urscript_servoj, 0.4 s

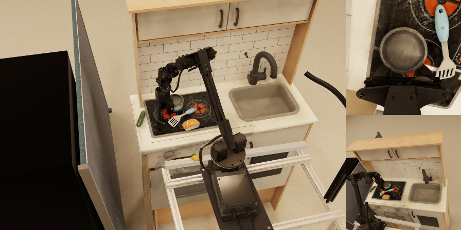R joints 20 41 4 1 43 -91, 352 129 18, 1 0 -100, -94 -33 -1, 46. Camera -592 247 980, 68 -10 -73, -15 -99 0
servoj([0.3525, 0.7194, 0.0676, 0.0251, 0.7525, -1.5909])
rq_move(44)

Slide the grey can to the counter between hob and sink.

servoj([0.1710, 0.7350, 0.0305, 0.0263, 0.7758, -1.8623])
rq_move(43)
